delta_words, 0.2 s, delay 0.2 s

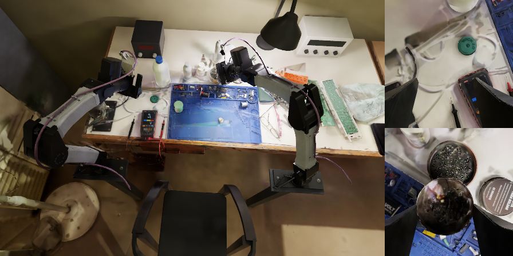R 169 885 697, -35 67 66, 87 -1 48, 70. L -253 829 580, 30 69 66, 91 -1 -41, 72. Camera 984, 1 91 42, 100 -1 0

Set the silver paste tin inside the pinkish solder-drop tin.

R right 1 up 6 away 12 tipaway 1 ccw 1 tipleft 1 close 11 L right 0 tipaway 0 close 1
